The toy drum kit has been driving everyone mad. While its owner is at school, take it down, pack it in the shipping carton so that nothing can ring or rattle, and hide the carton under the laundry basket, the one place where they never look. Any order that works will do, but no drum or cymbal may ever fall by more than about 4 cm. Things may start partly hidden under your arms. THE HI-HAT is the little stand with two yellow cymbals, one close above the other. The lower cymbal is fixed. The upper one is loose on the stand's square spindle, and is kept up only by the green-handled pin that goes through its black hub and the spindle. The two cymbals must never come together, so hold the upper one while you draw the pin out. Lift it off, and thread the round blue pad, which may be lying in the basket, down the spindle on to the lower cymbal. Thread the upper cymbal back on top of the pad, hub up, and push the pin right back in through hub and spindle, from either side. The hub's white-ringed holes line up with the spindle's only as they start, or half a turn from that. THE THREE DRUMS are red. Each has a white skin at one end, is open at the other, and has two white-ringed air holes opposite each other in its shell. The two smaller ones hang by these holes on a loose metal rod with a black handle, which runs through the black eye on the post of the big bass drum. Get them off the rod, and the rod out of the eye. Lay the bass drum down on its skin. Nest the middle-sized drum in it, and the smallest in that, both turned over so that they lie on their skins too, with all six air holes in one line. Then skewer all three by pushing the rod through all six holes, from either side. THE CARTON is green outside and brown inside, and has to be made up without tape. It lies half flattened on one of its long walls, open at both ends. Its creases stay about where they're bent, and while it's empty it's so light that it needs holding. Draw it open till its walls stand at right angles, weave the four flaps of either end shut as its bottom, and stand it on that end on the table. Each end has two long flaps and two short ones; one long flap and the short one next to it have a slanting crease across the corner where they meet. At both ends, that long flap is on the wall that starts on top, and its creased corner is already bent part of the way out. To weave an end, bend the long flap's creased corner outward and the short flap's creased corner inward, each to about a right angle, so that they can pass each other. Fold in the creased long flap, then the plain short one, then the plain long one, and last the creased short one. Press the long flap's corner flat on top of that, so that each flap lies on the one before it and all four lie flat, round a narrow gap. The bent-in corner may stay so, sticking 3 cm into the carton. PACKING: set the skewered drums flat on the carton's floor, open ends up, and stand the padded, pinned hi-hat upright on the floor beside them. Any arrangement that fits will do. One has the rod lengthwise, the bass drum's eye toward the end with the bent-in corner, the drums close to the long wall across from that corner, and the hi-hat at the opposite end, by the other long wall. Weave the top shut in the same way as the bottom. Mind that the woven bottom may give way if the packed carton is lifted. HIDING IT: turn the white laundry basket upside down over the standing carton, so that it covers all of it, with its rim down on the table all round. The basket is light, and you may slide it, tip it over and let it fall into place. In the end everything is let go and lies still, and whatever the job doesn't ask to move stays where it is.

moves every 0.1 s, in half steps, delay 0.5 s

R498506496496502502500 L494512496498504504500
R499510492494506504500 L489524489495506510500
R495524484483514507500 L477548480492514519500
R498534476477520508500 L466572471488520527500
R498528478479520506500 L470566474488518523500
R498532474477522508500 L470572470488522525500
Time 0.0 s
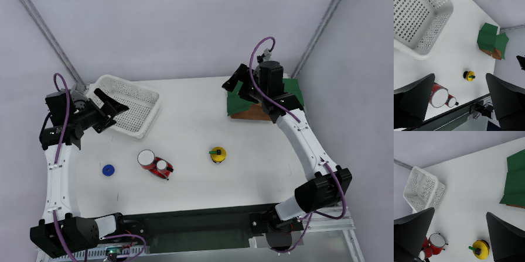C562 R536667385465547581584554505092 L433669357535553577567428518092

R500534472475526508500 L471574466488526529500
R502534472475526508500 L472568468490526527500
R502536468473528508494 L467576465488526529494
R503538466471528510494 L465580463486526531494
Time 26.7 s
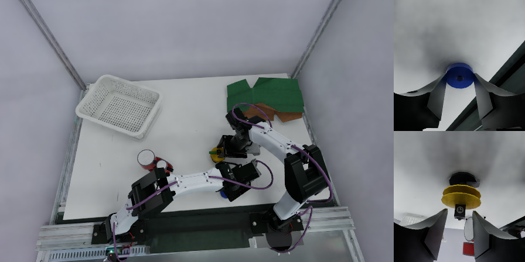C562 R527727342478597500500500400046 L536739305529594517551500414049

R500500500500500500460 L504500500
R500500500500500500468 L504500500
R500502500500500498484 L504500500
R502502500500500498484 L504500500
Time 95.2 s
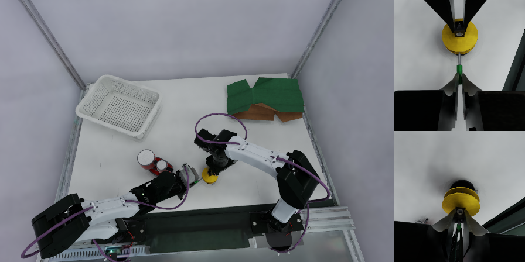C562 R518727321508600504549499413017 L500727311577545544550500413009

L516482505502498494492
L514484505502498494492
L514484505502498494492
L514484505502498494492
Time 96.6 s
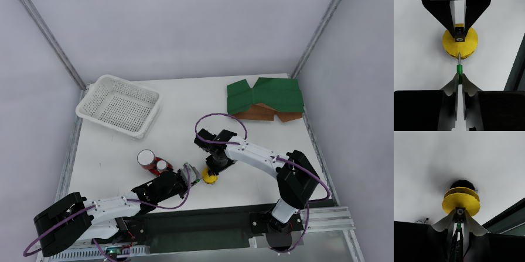C562 R518727321508600504549499413017 L501726311578544545550501413009

L510486505
L510486505
L512486505
L510488505
L506492502
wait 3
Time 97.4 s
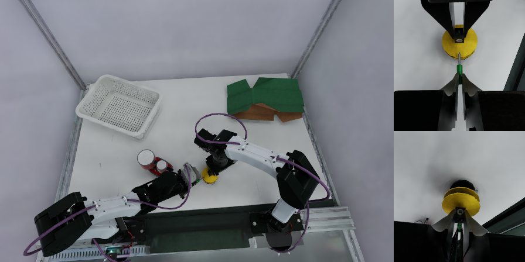C562 R518727321508600504549499413017 L502725312578543546550500414009

L504498500
L504496502
L506496502
L508494503
L506496502
L506498500
hold
L500506498
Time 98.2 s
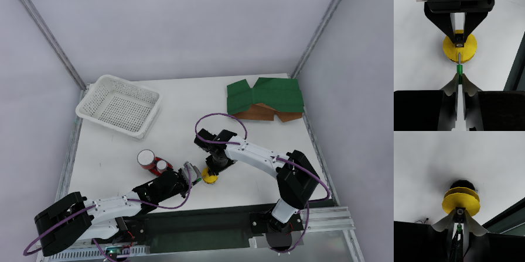C562 R518727321508600504549499413017 L503724312578542546551500414009

L498508498
L498508498
L498506498
L498506498
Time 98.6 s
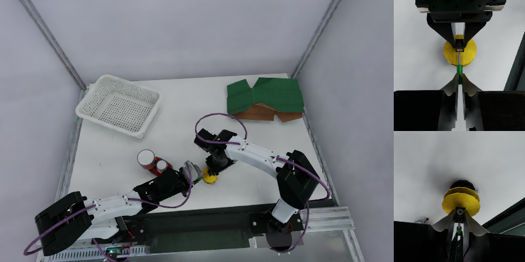C562 R518727321508600504549499413017 L504722313579541547551500414009

L498506498
L498506498
L498506498
L498506498
L498506498
L498506498
L498506498
L498506498
L498506498
L498504500
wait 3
R500500498
R498500496
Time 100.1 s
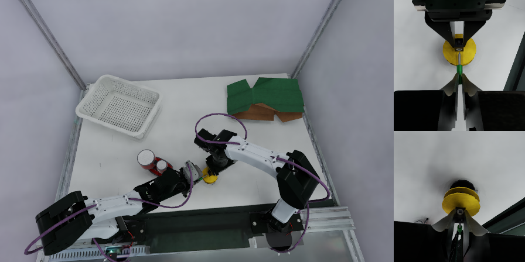C562 R518727321508600504549499413017 L504723313578542546551500414009

R496500494500498500490
R495500492
R493500487500496500490
R489500485500494500490
R489500483500494500490
R489500485500494500490
R493500487
R493500487
R497500490
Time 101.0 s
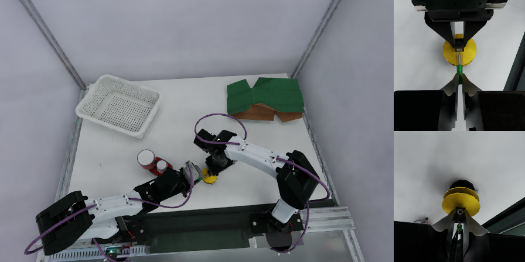C562 R517727320508600504550499413017 L504723312578542546551500414009

R499500490
R501500490
R501500490
R501500490 L504498504
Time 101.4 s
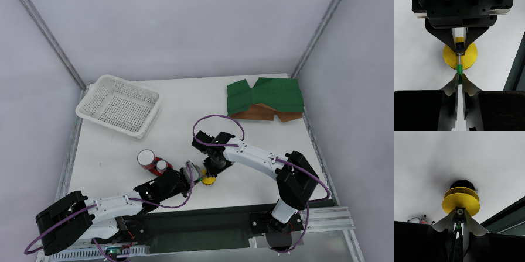C562 R516727319507600504552500415017 L504723312578542546551500414009

R501500490 L506498504
R501500490 L512498507
R501500492 L515496509
R502500494 L517496513
R504500494 L517496513
R504500494 L513496511
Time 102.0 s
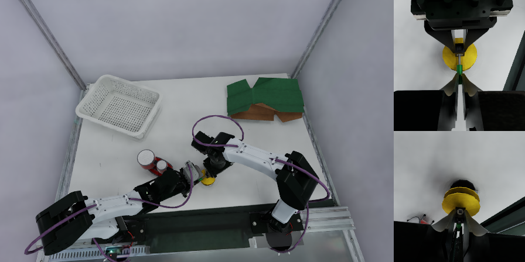C562 R515727319506600505553501415017 L504724312578543546550500414009

R502500494 L513496511
R502500494 L515496511
R502500494 L513496511
R502500494 L511496511
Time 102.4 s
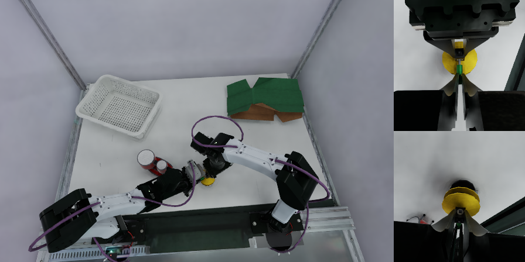C562 R515727318507600506553501415017 L506724313578543545550500413009

R500500494 L509496509
R499500492 L507496509
R499500492 L508496507
R497500492 L506496506
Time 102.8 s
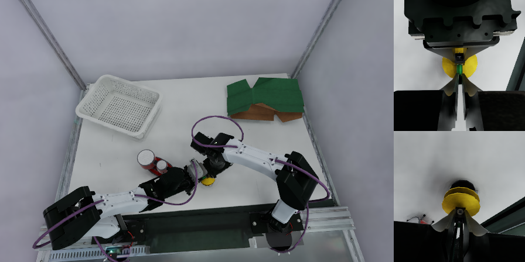C562 R515727319507600506552501415017 L508724314578543545550500413009

R497500492 L506496506
R497500492 L506496506
R497500492 L506496506
R497500492 L506496506
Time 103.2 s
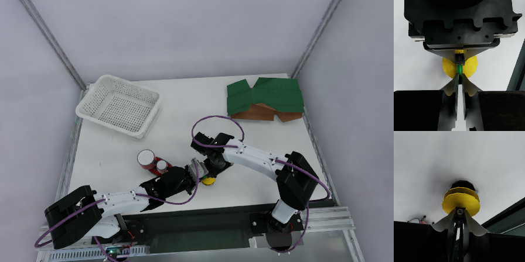C562 R516727319508599506552501415017 L509724315578543545550500413009

R497500492 L506498506
R497500492 L506496506
R498500494 L506496506
R498500494 L506496506
R498500494 L506496506
R498502494 L506496506
R499500492 L506496506
R498500494 L506496506
R498500494 L506496506
R498500494 L506496506
R498500494 L506496506
R498500494 L506496506
R498500494 L506496506
R498500494 L506496506
R498500494 L506496506502498498514
R498500494 L506496506502498498509
R498500494 L506496506502498498508
R506502504 L504496506
R509502511506498496490 L504494506
R509502511506500496490 L504494506
R509502511506500496490 L502494506504498498509
R509500511506500494490 L502494506504498498509
R509500511506500494490 L502494506504500498507
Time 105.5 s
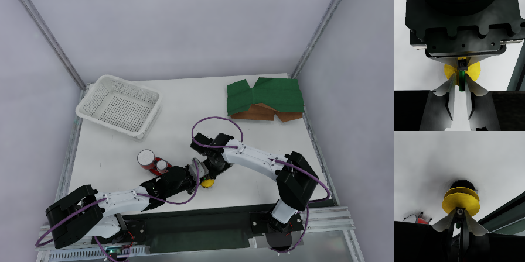C562 R514727317505600502553499415017 L509724315578544545550499413019

R509500511506500494490 L504494504
R509500513506502494490 L504496502
R509500513506502494490 L504496500
R509500513506502494490 L502494500
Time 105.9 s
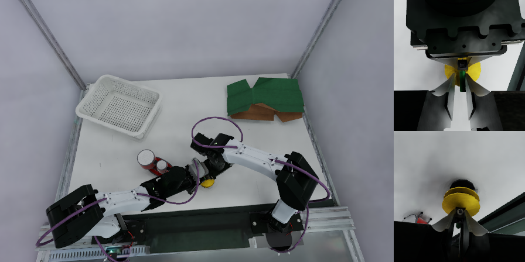C562 R514727316505600502553499415017 L509724315578544545550500413023

R509500513506502494490 L502494502
R509500513506502494490 L492488495
R509500513506502494490 L483484491
R509498513506502496490 L467462483498498498500
R507494511506502496490 L451446480494494502500
R509484511506500496490 L447436482486488505500
R509474511506500496490 L449436486477484510500
R509466511506500496490 L452446494471480514500
R517460513508494499490 L448454498467476516510
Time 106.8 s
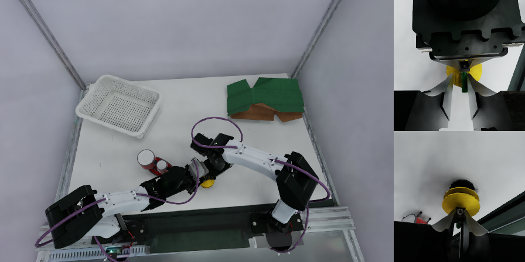C562 R514727316505600502554499416017 L509722315578542546551500414027

R519454515510488503490 L444460498463474517510
R525454518512484505490 L444460496463474517508
R547460514512472505490 L440464497461468515510
R569472513510462503490 L434472499459462515510
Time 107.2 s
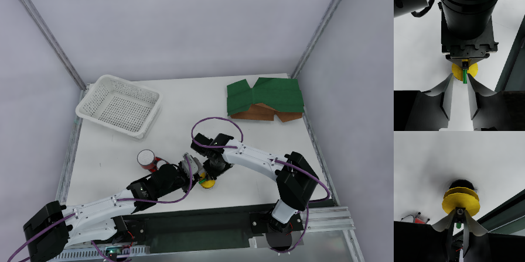C562 R516726315507600501554497416017 L505707314579539548554496416027

R592486507510452501490 L430498501459456515513
R600496502508446499490 L428518502459452513507
R572498506508456499490 L442534498469464512505
R566498509510454501490 L444542500469462512507
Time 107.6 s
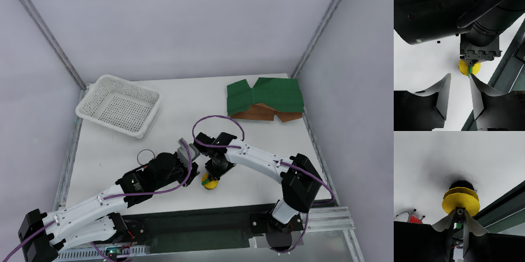C562 R518722314507600501559497419017 L501694316572547551563487423038

R567502509510450501490 L446534504469458510507
R557504510508460501490 L456524505475466506505
R566500509508456501490 L453520508475462506507
R567500509510450501490 L449522506473458506506
